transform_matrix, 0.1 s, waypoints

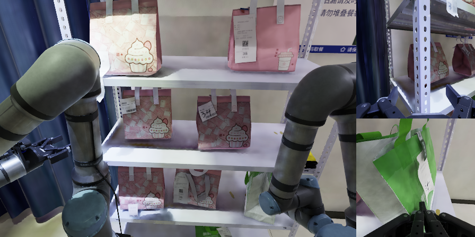R 419 -342 168, 83 15 -54, 17 -98 0, 1. L 250 534 517, 91 -42 0, -42 -91 0, 88. Camera -349 10 966, 87 14 -47, 16 -99 0
right matrix: 0.529 0.175 0.830 0.419 0.093 -0.985 0.148 -0.342 0.843 -0.001 -0.537 0.168; gripper: 0.001
left matrix: 0.000 -0.424 0.906 0.250 0.001 -0.906 -0.424 0.534 1.000 0.001 0.000 0.517; gripper: 0.088

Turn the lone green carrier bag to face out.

right matrix: 0.534 0.178 0.827 0.423 0.095 -0.984 0.151 -0.328 0.840 -0.002 -0.542 0.168; gripper: 0.000
left matrix: 0.001 -0.426 0.905 0.250 0.000 -0.905 -0.426 0.534 1.000 0.000 0.000 0.517
